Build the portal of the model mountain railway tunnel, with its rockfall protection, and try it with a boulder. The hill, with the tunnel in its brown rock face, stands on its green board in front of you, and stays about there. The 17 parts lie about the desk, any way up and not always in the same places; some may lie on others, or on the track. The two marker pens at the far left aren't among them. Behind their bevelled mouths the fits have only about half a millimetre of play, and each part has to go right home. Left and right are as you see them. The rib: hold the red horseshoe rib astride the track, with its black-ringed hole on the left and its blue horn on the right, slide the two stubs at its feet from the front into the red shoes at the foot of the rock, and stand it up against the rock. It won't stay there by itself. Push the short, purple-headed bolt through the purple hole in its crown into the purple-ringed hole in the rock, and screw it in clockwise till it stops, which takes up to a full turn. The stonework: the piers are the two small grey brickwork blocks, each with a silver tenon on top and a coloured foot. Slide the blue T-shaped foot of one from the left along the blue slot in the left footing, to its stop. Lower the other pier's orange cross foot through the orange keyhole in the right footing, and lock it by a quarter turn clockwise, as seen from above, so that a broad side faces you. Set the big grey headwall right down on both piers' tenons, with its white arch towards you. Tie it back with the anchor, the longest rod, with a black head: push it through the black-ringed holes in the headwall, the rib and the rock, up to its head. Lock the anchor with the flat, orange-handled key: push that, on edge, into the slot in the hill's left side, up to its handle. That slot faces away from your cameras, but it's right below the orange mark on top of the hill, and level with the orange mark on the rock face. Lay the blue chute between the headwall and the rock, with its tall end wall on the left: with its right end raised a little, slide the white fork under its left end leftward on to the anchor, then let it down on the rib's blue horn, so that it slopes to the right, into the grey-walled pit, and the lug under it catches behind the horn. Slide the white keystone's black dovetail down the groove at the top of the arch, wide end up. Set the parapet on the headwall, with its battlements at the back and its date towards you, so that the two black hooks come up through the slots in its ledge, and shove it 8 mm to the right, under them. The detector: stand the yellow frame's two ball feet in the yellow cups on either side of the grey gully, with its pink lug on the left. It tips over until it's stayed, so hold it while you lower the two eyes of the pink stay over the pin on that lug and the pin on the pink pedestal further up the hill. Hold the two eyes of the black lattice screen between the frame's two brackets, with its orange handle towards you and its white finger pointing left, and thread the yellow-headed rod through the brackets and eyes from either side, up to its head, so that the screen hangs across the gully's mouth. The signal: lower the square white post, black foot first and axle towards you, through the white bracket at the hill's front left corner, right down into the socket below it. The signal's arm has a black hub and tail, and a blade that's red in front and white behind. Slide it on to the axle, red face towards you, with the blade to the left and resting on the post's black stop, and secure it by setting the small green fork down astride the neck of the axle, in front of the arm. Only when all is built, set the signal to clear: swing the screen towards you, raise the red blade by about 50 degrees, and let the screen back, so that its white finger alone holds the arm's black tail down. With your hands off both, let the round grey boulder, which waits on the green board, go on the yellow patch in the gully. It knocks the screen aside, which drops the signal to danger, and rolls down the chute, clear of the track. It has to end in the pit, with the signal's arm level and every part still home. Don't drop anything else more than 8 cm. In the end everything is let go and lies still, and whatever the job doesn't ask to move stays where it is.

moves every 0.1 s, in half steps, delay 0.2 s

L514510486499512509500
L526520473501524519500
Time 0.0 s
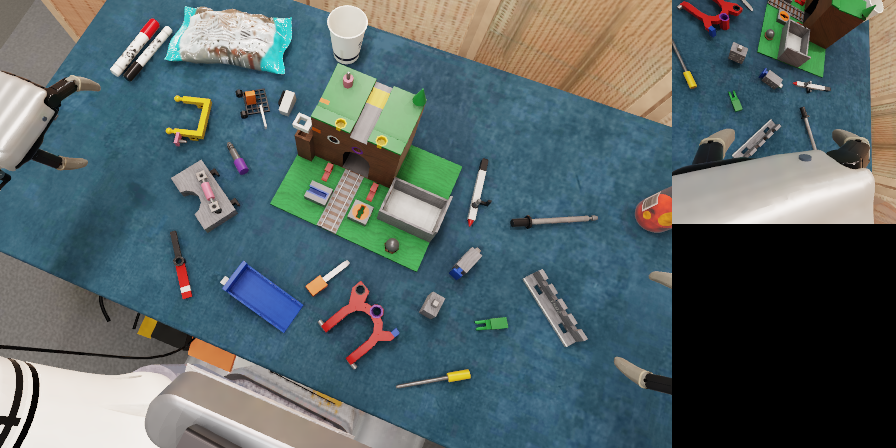C572 R587627263463578551526456586095e588560186 L414634331541583538531448580095e367568272

L543532457500534526500
L554540446499540530500
L549536450498538527500
L538528461498532522500
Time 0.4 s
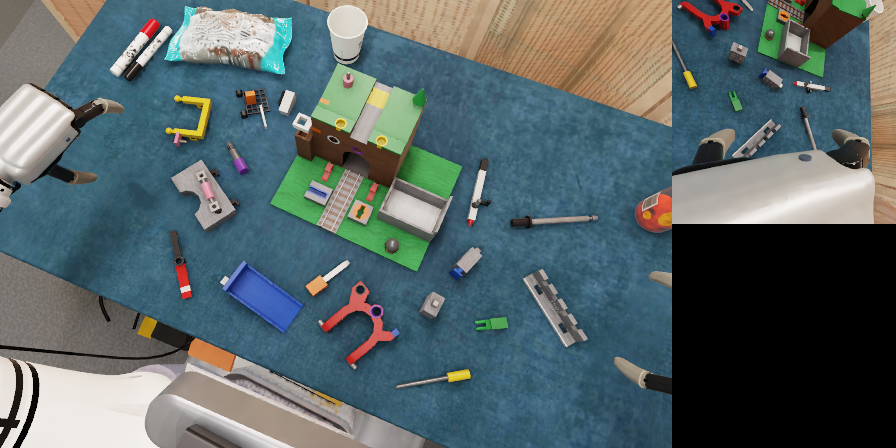C572 R587627263463578551526456586095e588560186 L422640323533589530556456570095e367566274

L518514480501518513500
L506504493500506504500
hold
hold
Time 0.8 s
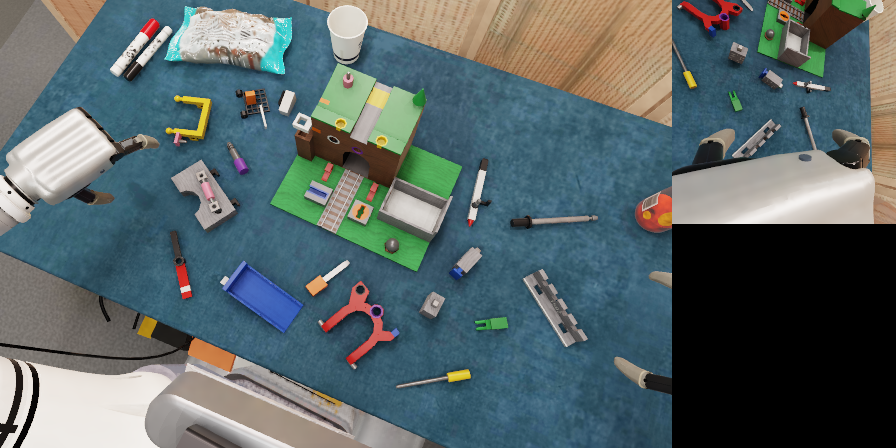C572 R587627263463578551526456586095e588560186 L426644318528593525569462562095e369565277

hold
hold
R487518501496492484500
R473536502494486468500
R451558502490480459500
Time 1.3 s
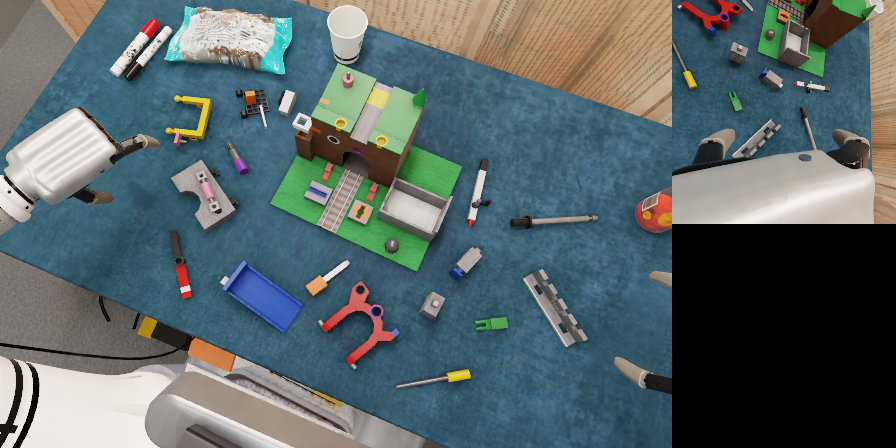C572 R587628263467580550522455587095e588561186 L426644318528593525569462562095e369564277

R442572501488478453500
R447564502487478458500
R458550502490480465500
R477526501495490483500
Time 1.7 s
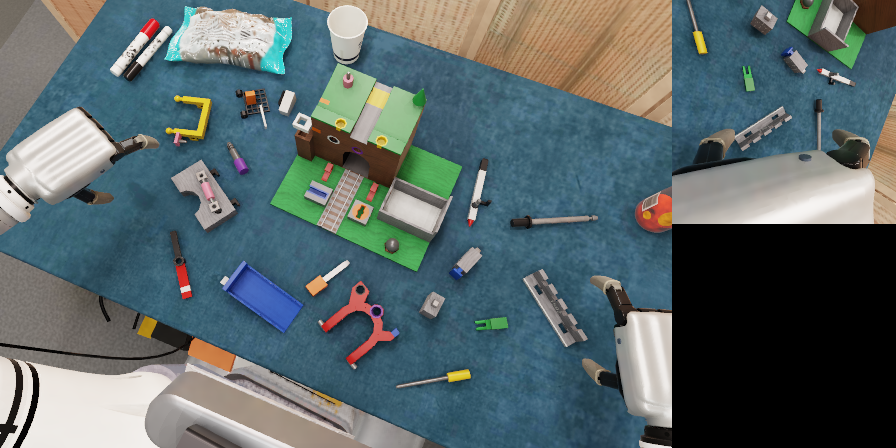C572 R577641263489591539495460591095e589567187 L426644318528593525569463562095e369564277

R491510499
hold
hold
R484504504491486495460
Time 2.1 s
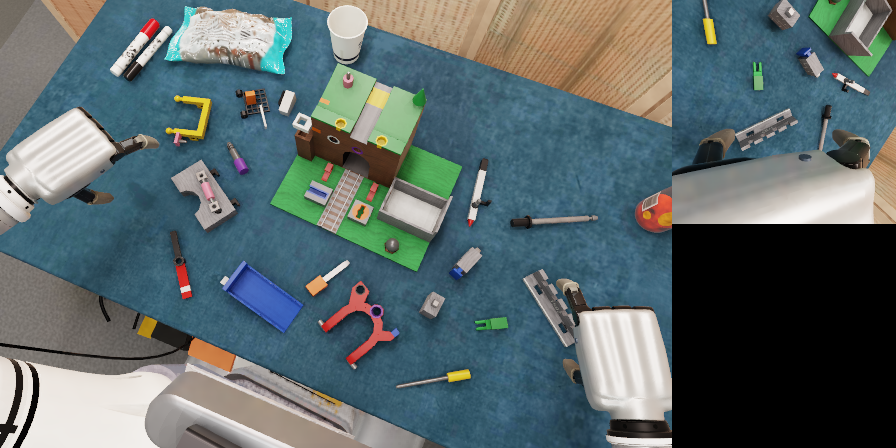C572 R574644264495593537487462592095e589568189 L426644318528593525569463562095e369564277

R469508508486472491460
R446516515480460488464
R429526517475454486481
R420530521474450484493
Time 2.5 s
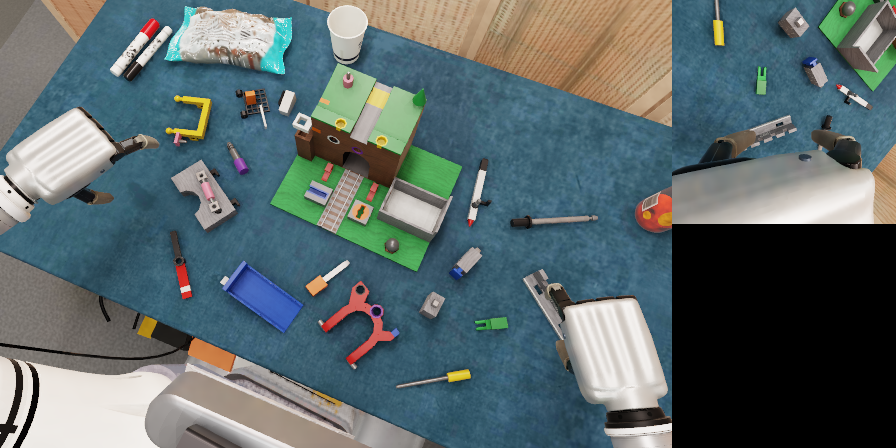C572 R569646266494596528470472591044e590564196 L426644318528593525569463562095e369564277

R419534519474452484500
R421542519474452484500
R421546519475452486500
R427558516477452486500
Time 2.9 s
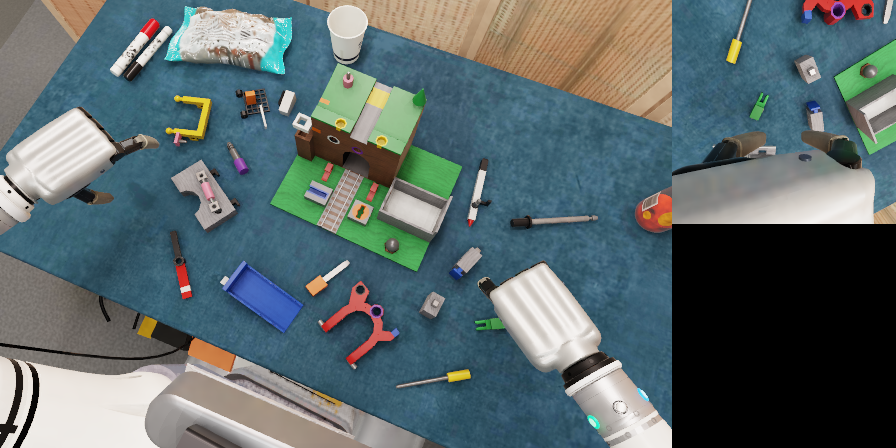C572 R552652270498600509438492578034e590558212 L426644318528593525569463562095e369564277

R432570514476452484500
R457574506481462486500
R479570502487472490500
R497544497493486492500
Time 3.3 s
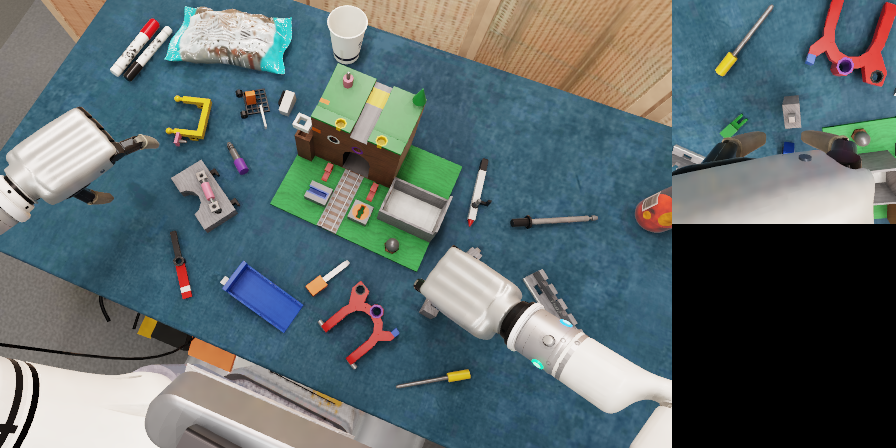C572 R538665274507600494417509555034e586560229 L426644318528593525569463562095e369564277

R498512501499494496500
hold
hold
hold
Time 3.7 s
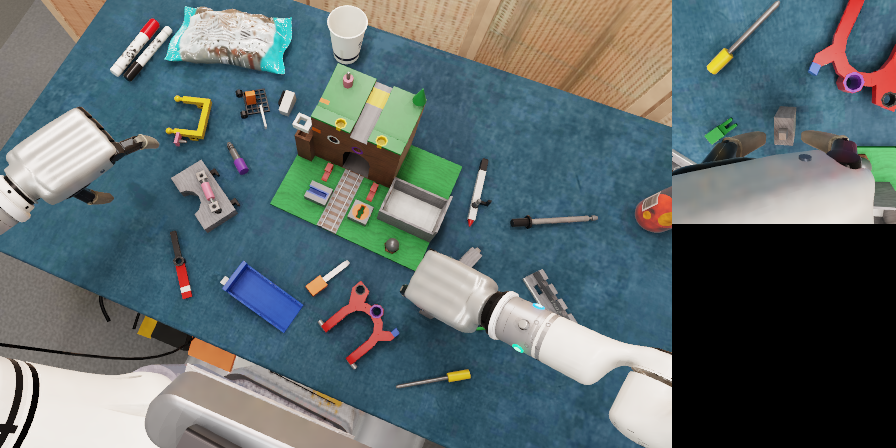C572 R538670274510599491414513550034e583564235 L426644318528593525569463562095e369564277

hold
R502514499
R502524499
R503526497
R501516497
R501514497
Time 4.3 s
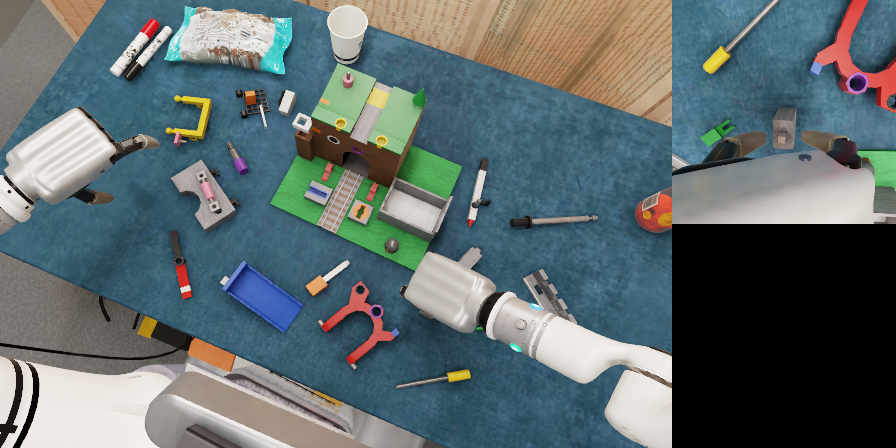C572 R538674274511599491414514549034e583566235 L426644318528593525569463562095e369564277

R501514497
R503516497
R501514497
R501514497
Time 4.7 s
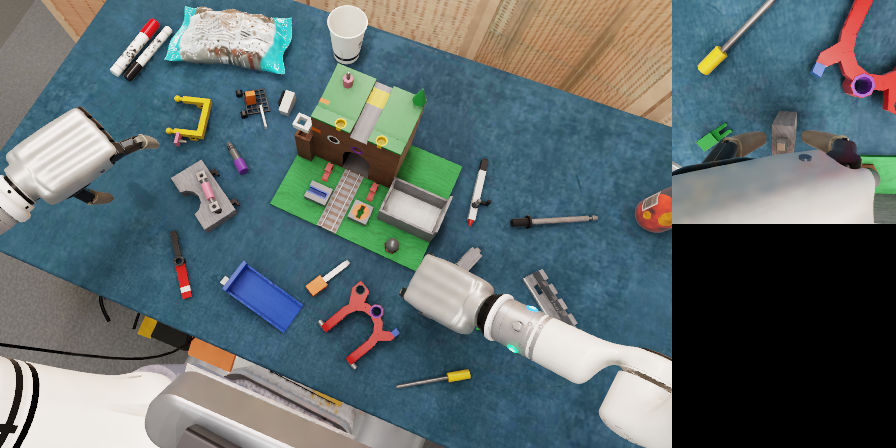C572 R538677273511599491414513549034e583569235 L426644318528593525569463562095e369564277

R501508497
R501504497
hold
hold
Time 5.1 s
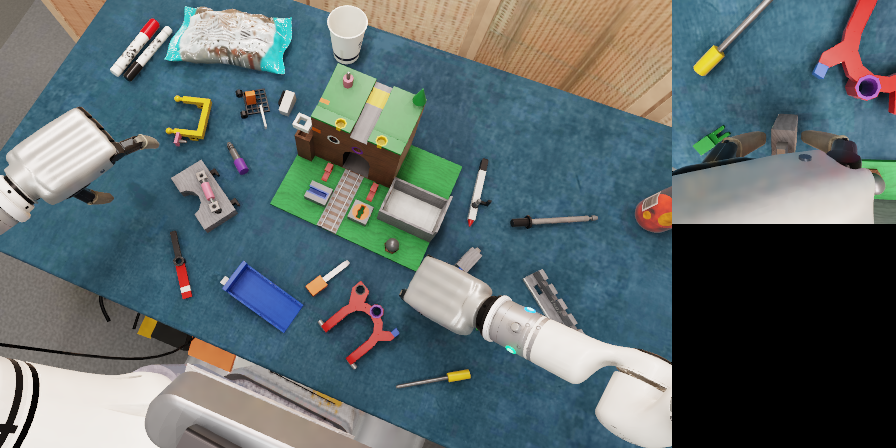C572 R539678273511599491414514549034e582571235 L426644318528593525569463562095e369564277

R499500498500500500467
R499500498500500500467
R499500498500500500485
R500500500500500500485
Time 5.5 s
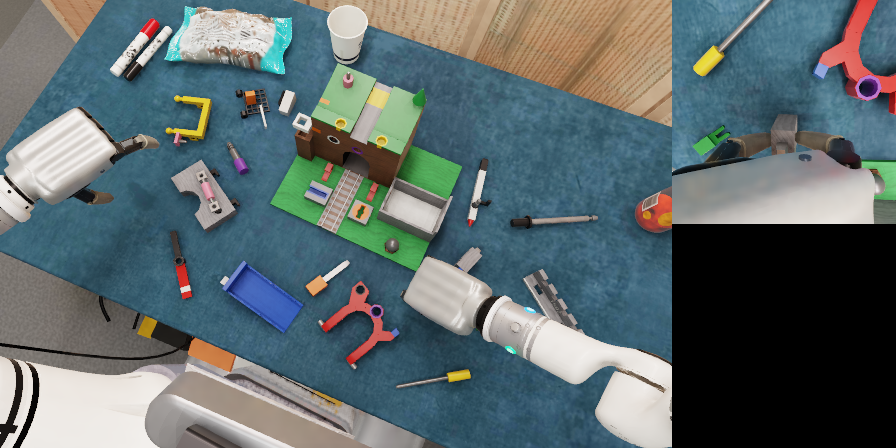C572 R539678273511599491414513549020e582570235 L426644318528593525569463562095e369564277

R500500500500500500485
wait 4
R500478500
R500456500
R481434512506502498490
R461426520510502492490
R426424530513502488490
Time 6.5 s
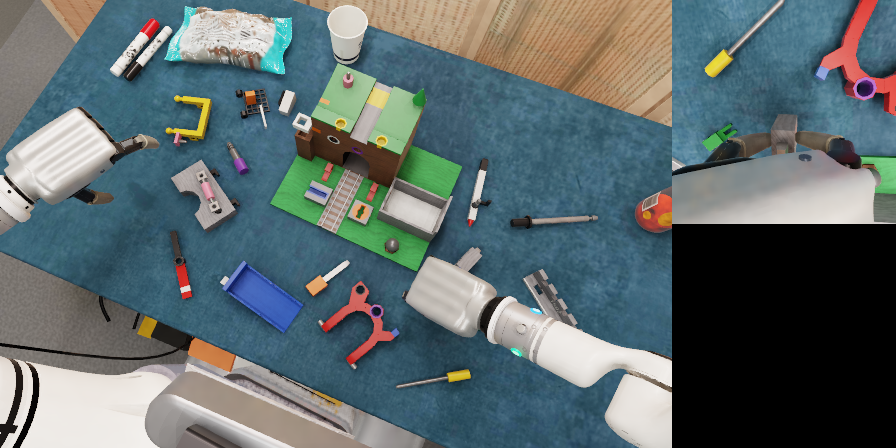C572 R538671273512599493414514550020e584565234 L426644318528593525569463562095e369564277

R407428537516504485490
R394436536514506486490
R385442535512506487490
R374448546512504482490e388470661
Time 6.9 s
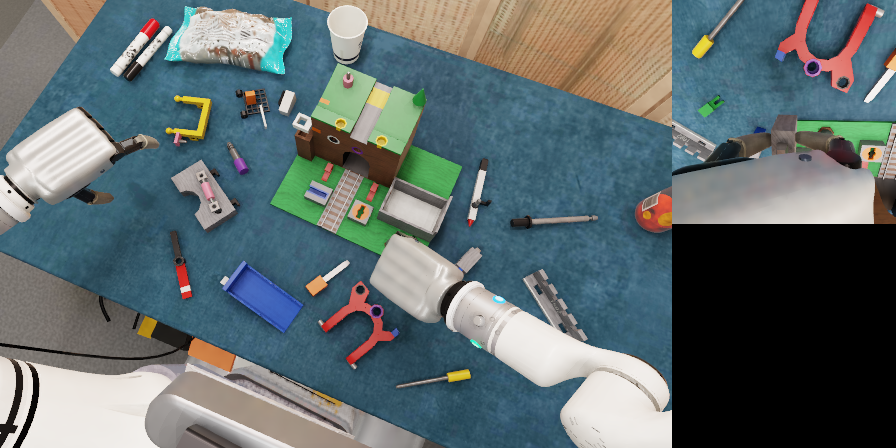C572 R523657281524597506416517551020e583558235 L426644318528593525569463562095e369564277

R373456553512504476490e345464674
R396482569504502477490e348464638
R413500584498498484490e372468590
R475530594488494507490
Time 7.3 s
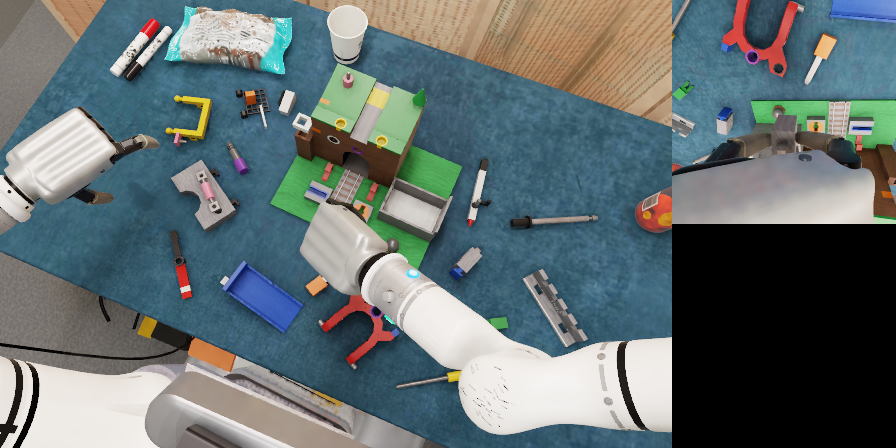C572 R500649292533594513417522552020e571557251 L426644318528593525569463562095e369564277

R523556584475492525490
R546548551484496513490
R536544537486494514490
R529536523486496514490
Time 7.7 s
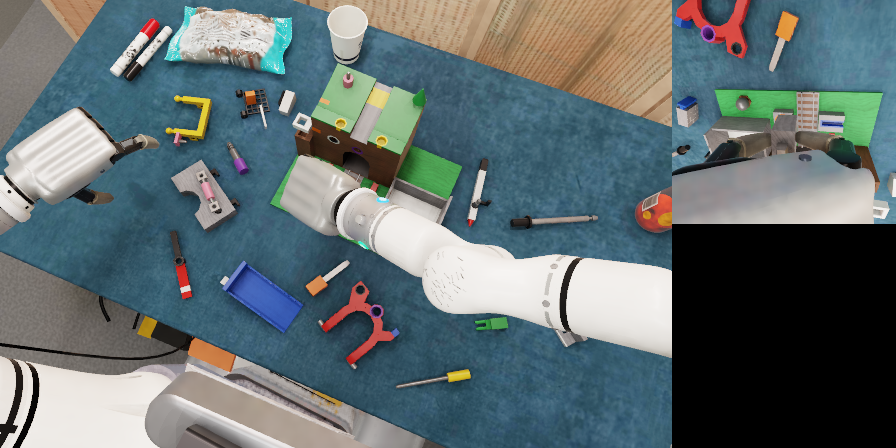C572 R500657308524597504414519547020e568568252 L426644318528593525569463562095e369564277

R558554531480500519490
R542558529482498520490
R535564516480504521490
R507532506489500511490
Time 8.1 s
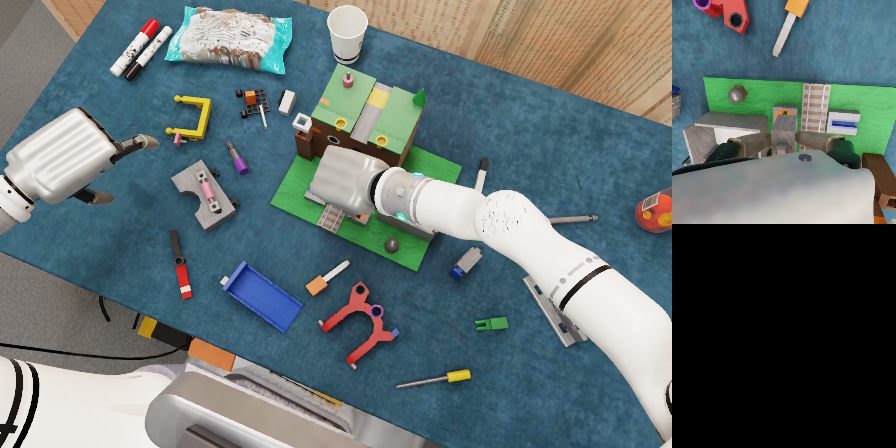C572 R510668314515599495411515543020e569588243 L426644318528593525569463562095e369564277

R498506501496502506490
R493494503
R496496501
R496498501
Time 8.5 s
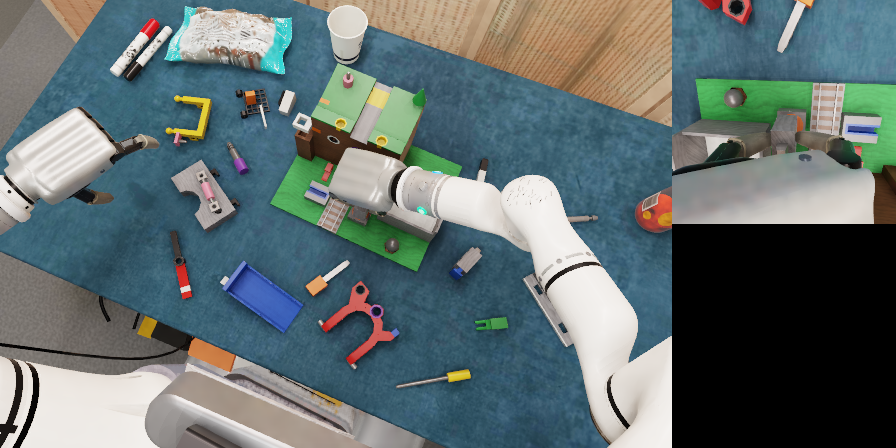C572 R511672314510599490410513542020e564595244 L426644318528593525569463562095e369564277

hold
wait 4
R499480492499500503490
R496462484496498506490
R494450470495496509490
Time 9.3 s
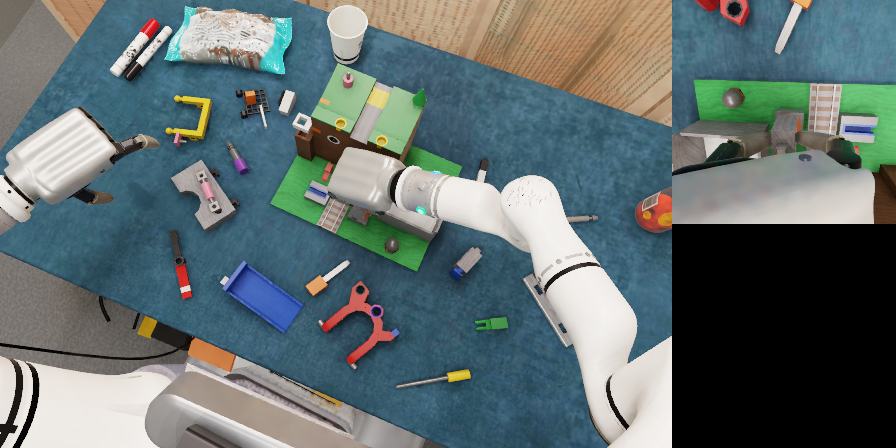C572 R510670314508599490410511543020e566594243 L426644318528593525569463562095e369564277

R491446456492496512490
R493472462494496511490
R497498475496498506490
R497508482495500504490
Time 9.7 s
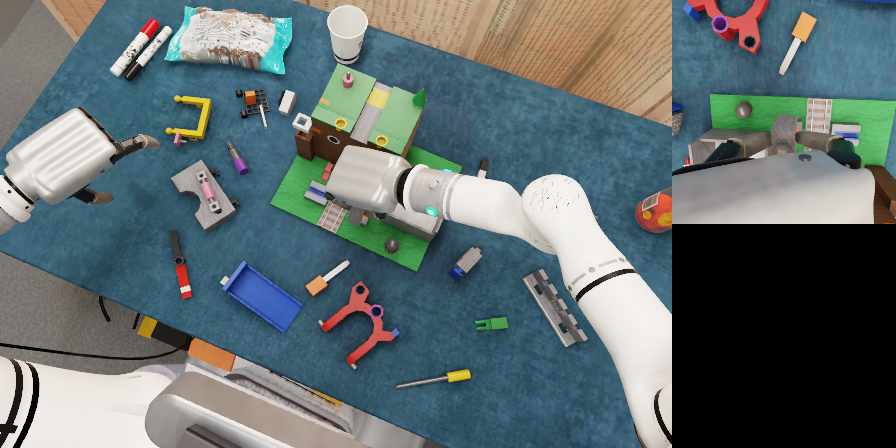C572 R509661308501599486409506540020e571591240 L426644318528593525569463562095e369564277

R496508484498498505490
R495510483498498505490
R497508486495500504490
R498504490
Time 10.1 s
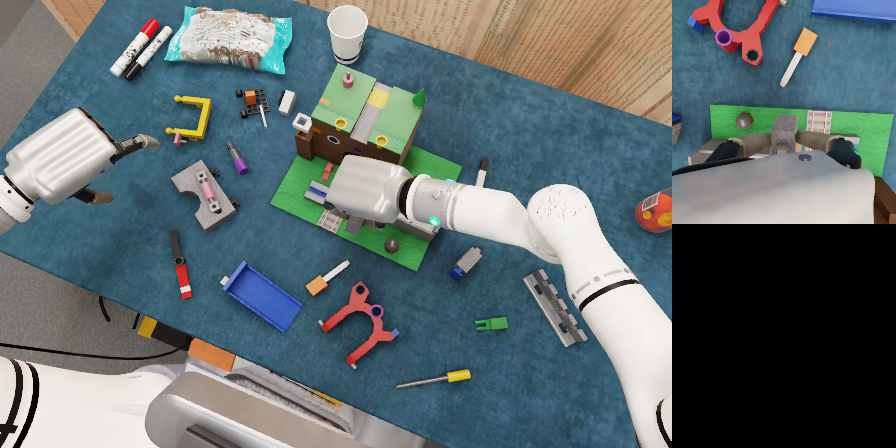C572 R508663305498599484408504540020e572592238 L426644318528593525569463562095e369564277

R500502494
R499502496
hold
hold
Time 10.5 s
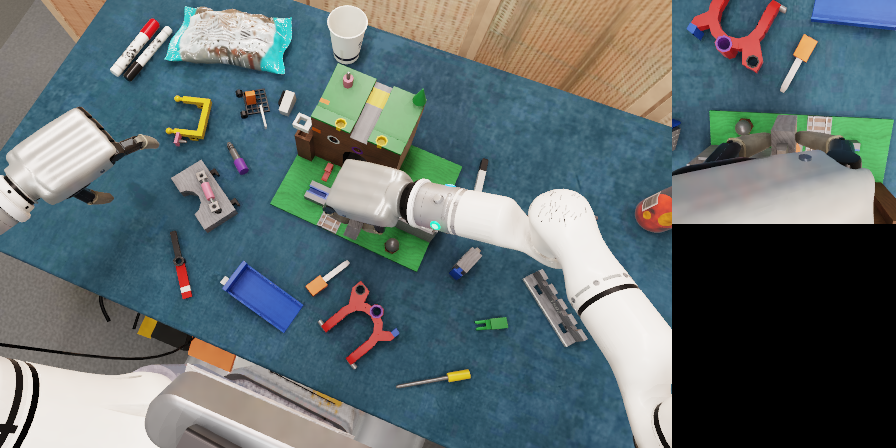C572 R508663304497598483408504540020e571595235 L426644318528593525569463562095e369564277

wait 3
R481494497510504515490
R465488494520510529490
R451482491525516542490
R443474493531518546490
R441474491530520548490
R441474493529520551490
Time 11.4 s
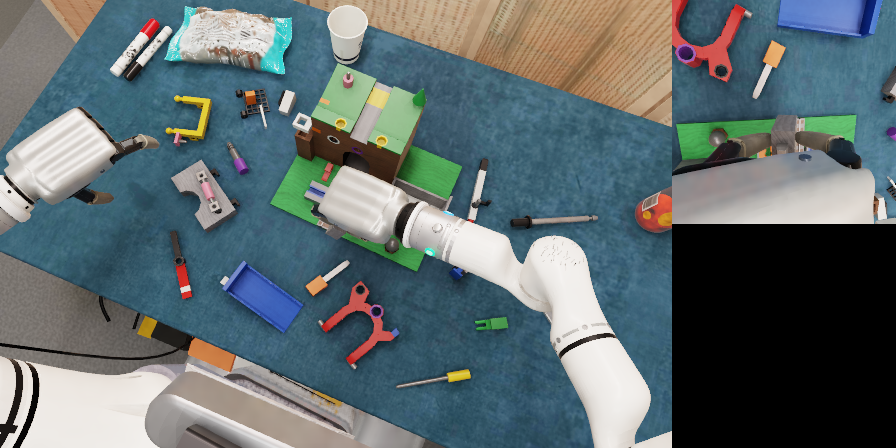C572 R499661302472596503415473545020e566607225 L426644318528593525569463562095e369564277

R475496512515516522490
R506514532500510496490
R541528544487502468490e549460541
R556536538477494453490e575430565
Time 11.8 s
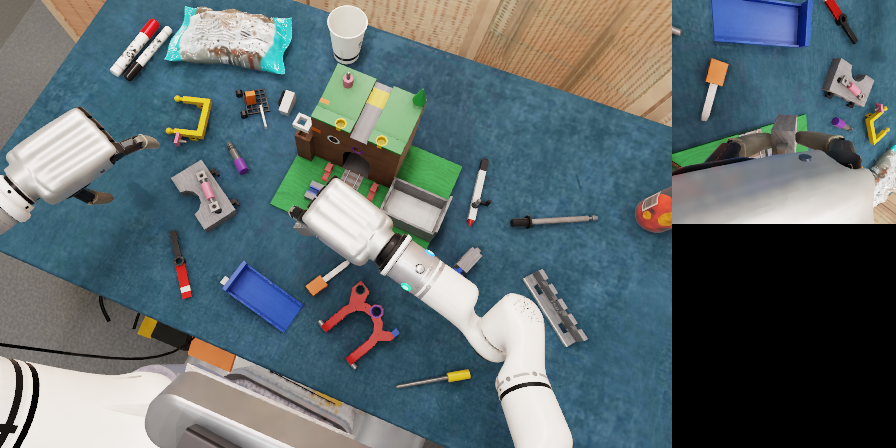C572 R492660304458589519426454549020e558614219 L426644318528593525569463562095e369564277

R567536538476490445490
R563538535476488445490
R559538535480488450490
R553538530485490457490
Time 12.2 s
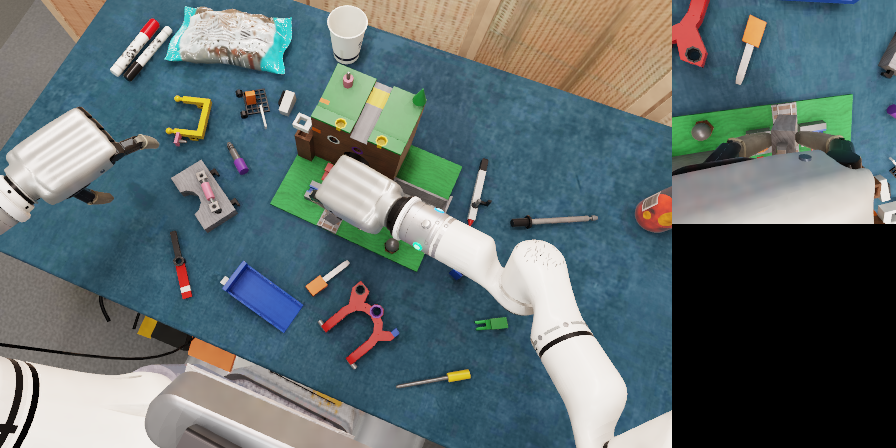C572 R504667311489599498413492549020e566602232 L426644318528593525569463562095e369564277

R531522518492494475490
R511506506499498492490
R504502499
hold
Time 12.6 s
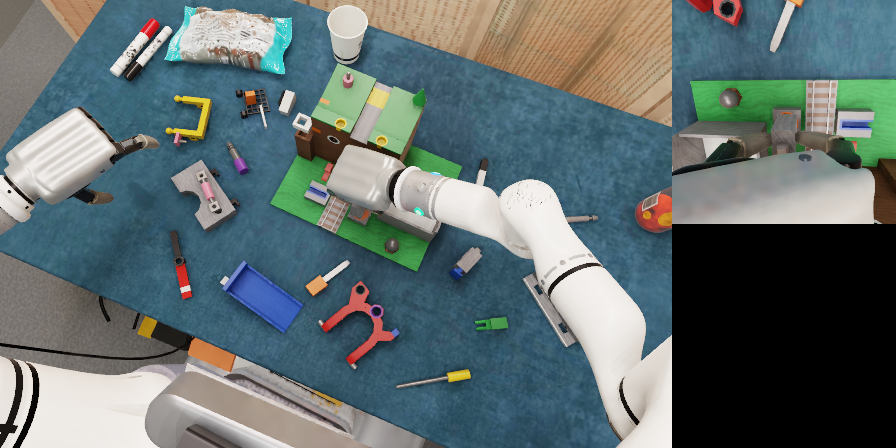C572 R510672315508599491411511545020e566592244 L426644318528593525569463562095e369564277

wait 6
R503504501
R504508500501498497490
R503512501
R498514501
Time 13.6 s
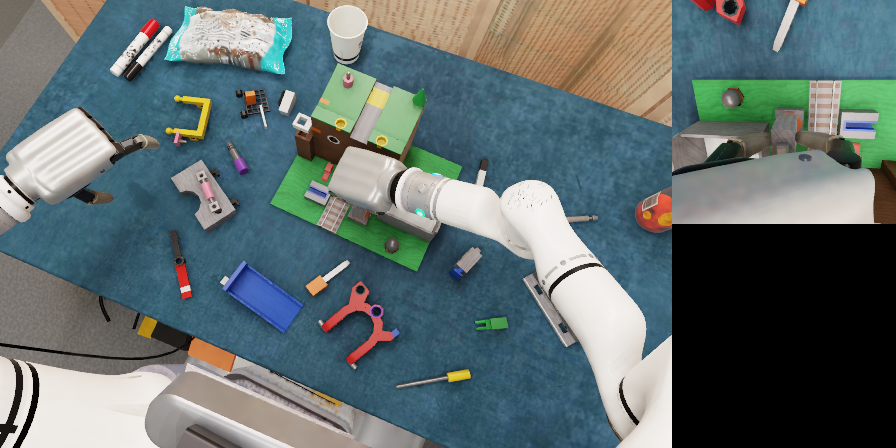C572 R511673315510599492411512545020e566593244 L426644318528593525569463562095e369564277

R498512501
R502506499
hold
hold
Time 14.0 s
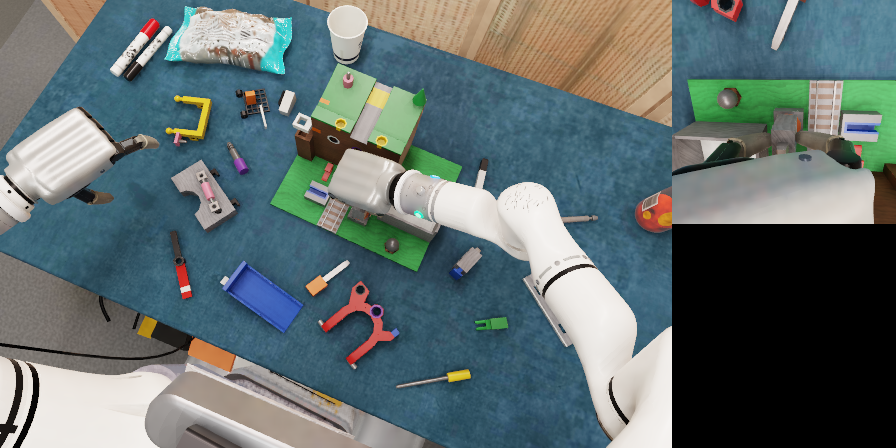C572 R511674315509599492411512544020e565594244 L426644318528593525569463562095e369564277

hold
R502508499
R502514499
R502514499
R502510499
R502506499
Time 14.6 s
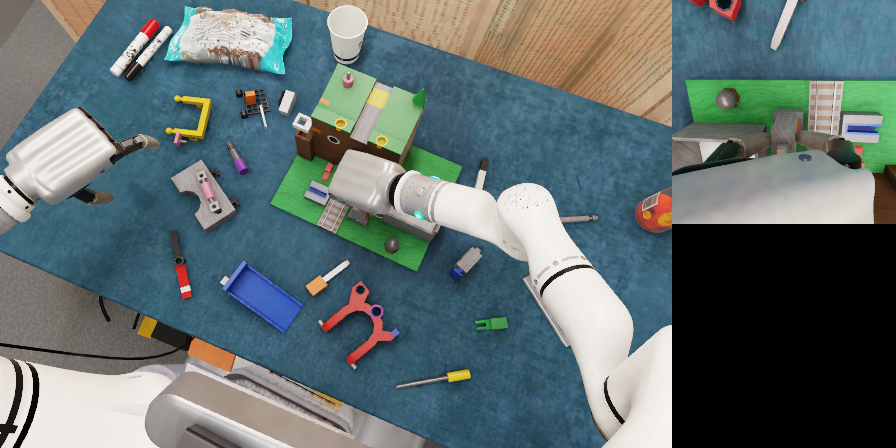C572 R511676315509599492411512544020e564595244 L426644318528593525569463562095e369564277

R502504499
R502504499
R502504499
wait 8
R501502502500514500490
R499502503500530500490
R499502503501534497490
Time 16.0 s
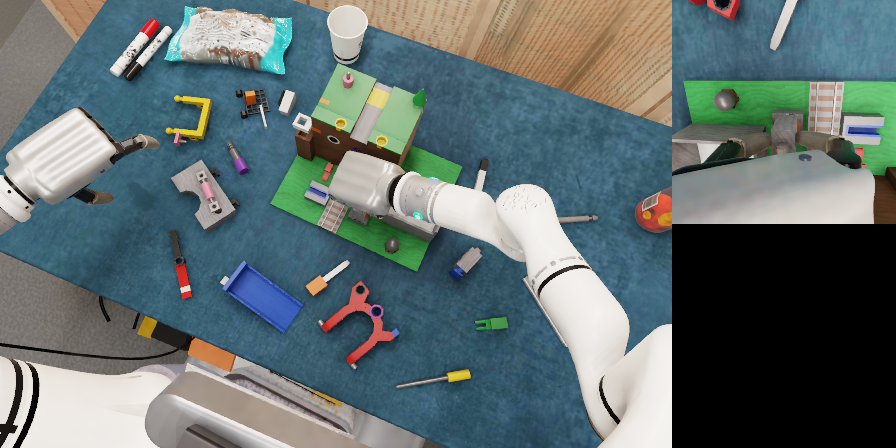C572 R511676315508599491413512548020e565595243 L426644318528593525569463562095e369564277

R499502503501534497490
R501502502501534497490
R500502500502534499490
R501502502500534500490
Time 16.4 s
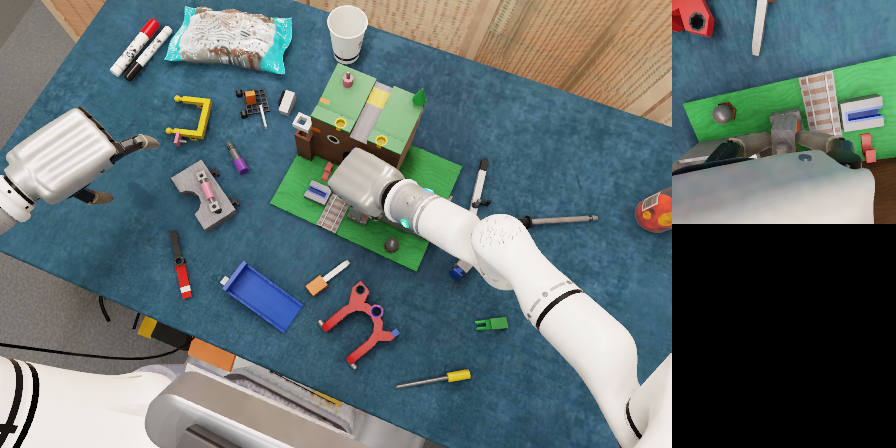C572 R510676316507599489427512568020e568594241 L426644318528593525569463562095e369564277

R501502502500536500490
R501502502499536498490
R502502499499536498490
R503502501500536500490
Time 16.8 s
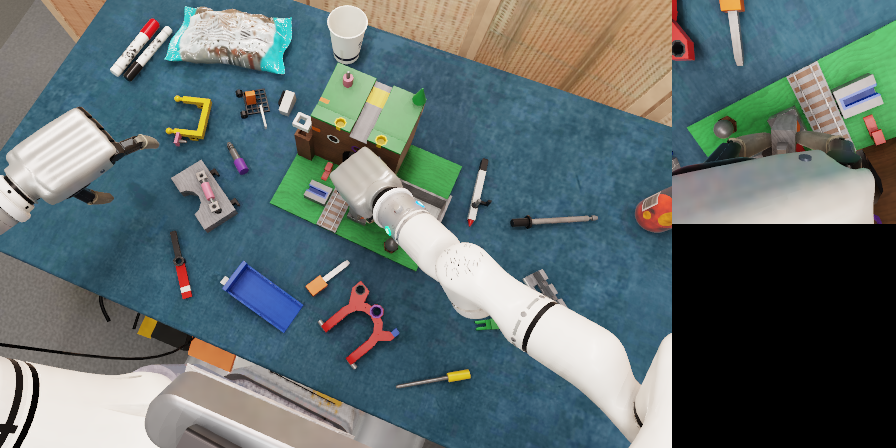C572 R510676316504599488446512583020e567592243 L426644318528593525569463562095e369564277

R501502502498534501490
R501502502498534501490e469510519
R503502501498536501490
R502502499499536498490
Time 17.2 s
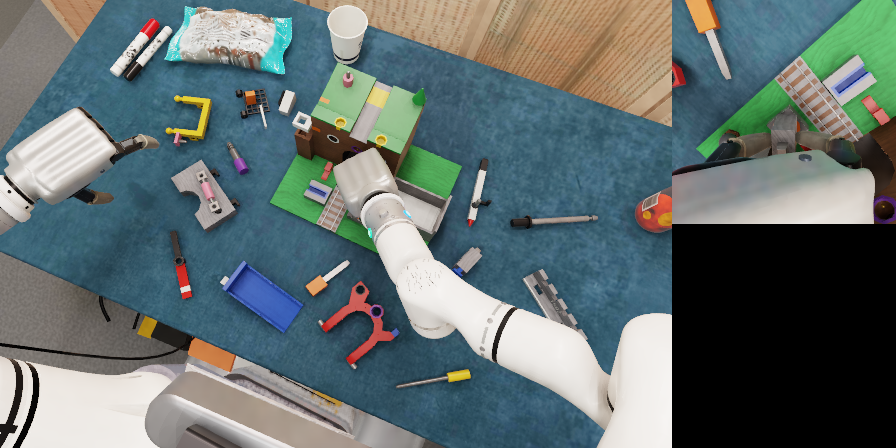C572 R510676317501599488468512594020e562594246 L426644318528593525569463562095e369564277

R502502499500538500490
R502502499498536501490
R502502499498536501490e452510521
R502502499498536501490e448504525
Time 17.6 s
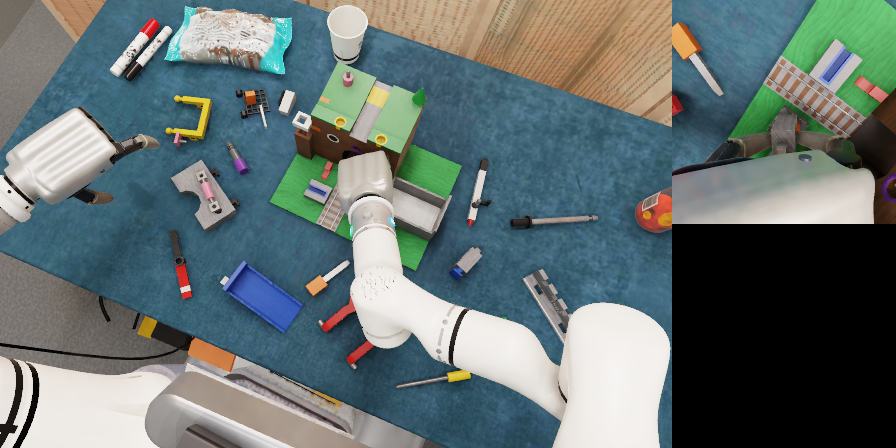C572 R510676317498599488491512599020e554598248 L426644318528593525569463562095e369564277

R502502499500536500490
R502502499498536501490
R503502501498536501490
R503502501498536501490e439490524
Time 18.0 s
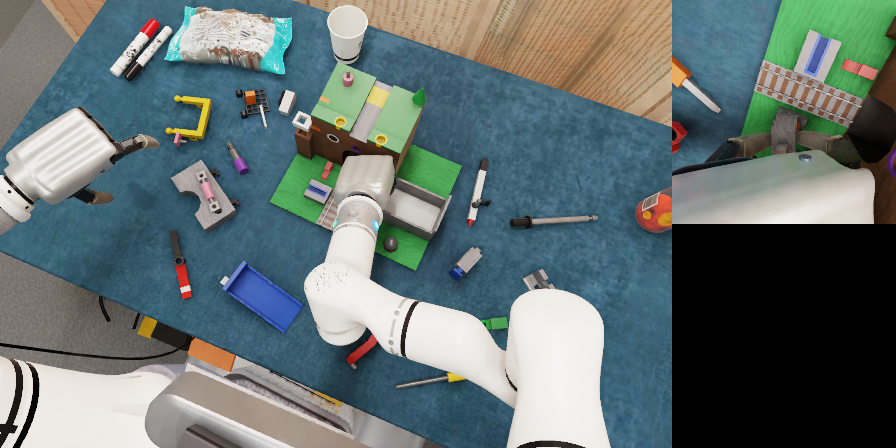C572 R510676317495599489516512598020e543600252 L426644318528593525569463562095e369564277

R502502499498536501490e438482527
R504504499497534499490
R504502499500536500490
R503502497498522501490
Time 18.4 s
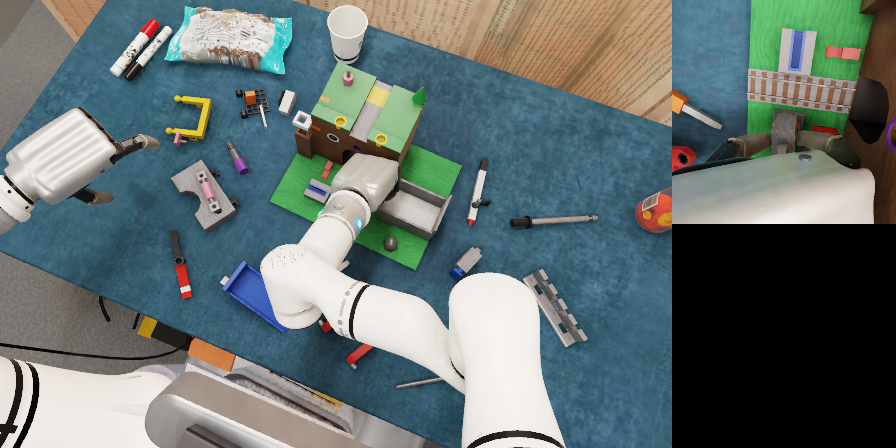C572 R510676318493599490540512591020e532599255 L426644318528593525569463562095e369564277

R503504497
R501504497
R501502497
R503502497
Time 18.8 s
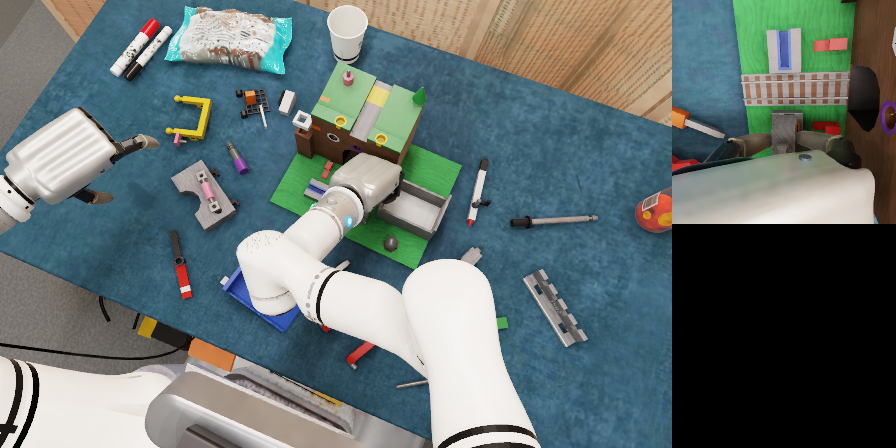C572 R510676318492599491548512587020e525596258 L426644318528593525569463562095e369564277

R503504497
R501504497
R501502497
R503502497
R501504497
R501504497
R503502497
R503502497
R500504496500502500520
R500504496500502500520
R501502497498500501514
R499500498498500501505
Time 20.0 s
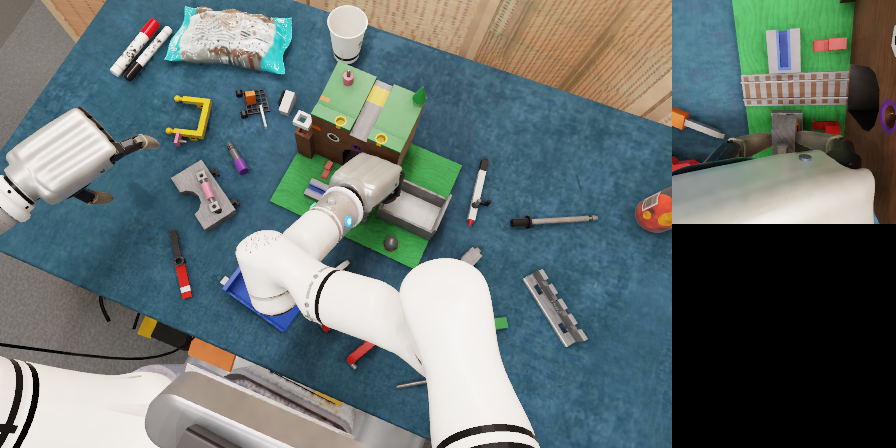C572 R510676318492599491549512587026e525596258 L426644318528593525569463562095e369564277

hold
hold
R501478502
R503456503
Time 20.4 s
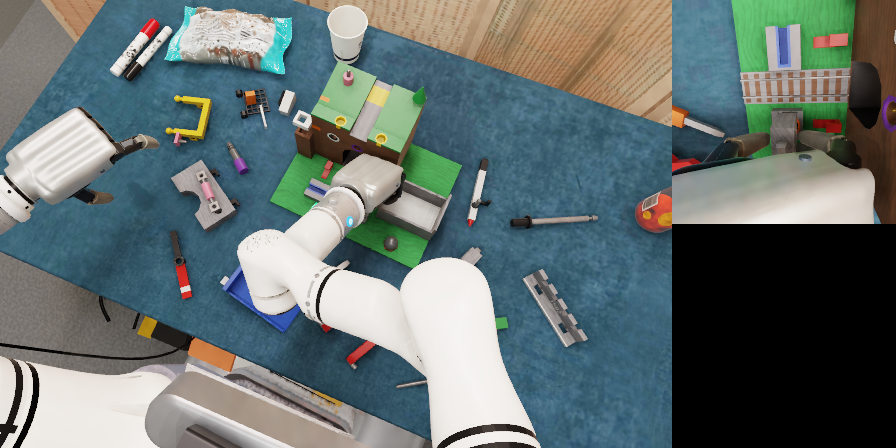C572 R510676318492599491549512587028e526595258 L426644318528593525569463562095e369564277

R512436502503490497500
R517430495504480494500
R539438480506464489500e586446515
R552448464507450484500e604440506
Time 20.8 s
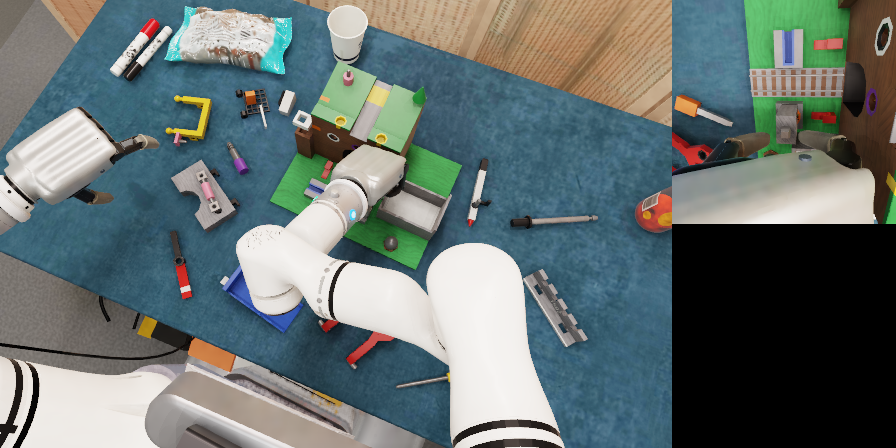C572 R511665317494599491542511590028e534589260 L426644318528593525569463562095e369564277

R565470448505446481500
R564482449506446483500
R565496446506446483500
R564504444506446483500
